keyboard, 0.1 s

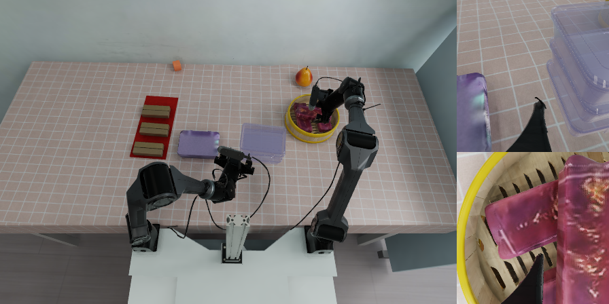R 374 918 664, -21 95 22, 27 -16 95, 71. L 46 908 465, 27 46 85, 95 2 -31, 67. Camera 999, 1 89 46, 100 -1 0

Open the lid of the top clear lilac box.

R> r1 w1 x30 L> r7 w1
